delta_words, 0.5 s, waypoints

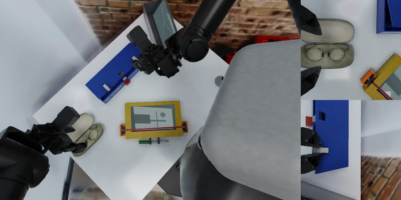R -58 743 316, -41 83 38, 69 0 73, 12. L -285 769 -3, 19 98 6, 70 -9 -70, 69. Camera 854, 0 98 19, 100 0 0

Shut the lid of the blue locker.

R right 3 down 16 near 6 tipaway 0 close 5 L right 0 open 1
